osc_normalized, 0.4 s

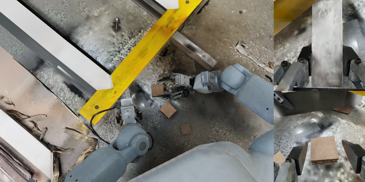R 318 -177 43, 36 75 -56, 90 -44 0, 58. L 304 -33 43, 45 -13 -88, -27 -96 0, 33. Camera 130 13 1331, 17 -8 -98, -44 -90 0

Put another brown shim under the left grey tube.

[-0.027, -0.035, -0.041, -0.014, 0.007, 0.056, -0.14, 0.031, -0.007, -0.001, 0.000, 0.008, 0.020, 1.00]
